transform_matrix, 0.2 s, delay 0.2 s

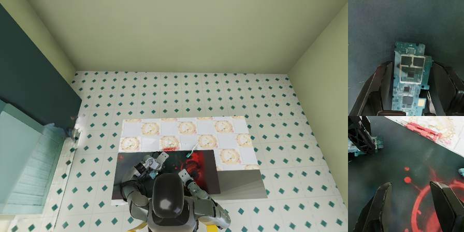R 204 -50 86, 69 46 -56, 59 -81 5, 40. L 257 80 27, 17 -15 -97, -62 -78 2, 45. Camera 3 -8 1156, 50 0 -87, 0 -100 0
right matrix: 0.428 0.585 0.689 0.204 0.362 -0.809 0.463 -0.050 0.828 0.051 -0.558 0.086; gripper: 0.040
left matrix: 0.767 -0.619 0.170 0.257 -0.600 -0.785 -0.154 0.080 0.229 0.017 -0.973 0.027; gripper: 0.045

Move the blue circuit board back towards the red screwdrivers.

right matrix: 0.427 0.585 0.689 0.204 0.362 -0.809 0.463 -0.050 0.829 0.052 -0.557 0.086
left matrix: 0.767 -0.618 0.174 0.274 -0.599 -0.786 -0.152 0.081 0.231 0.012 -0.973 0.027; gripper: 0.035
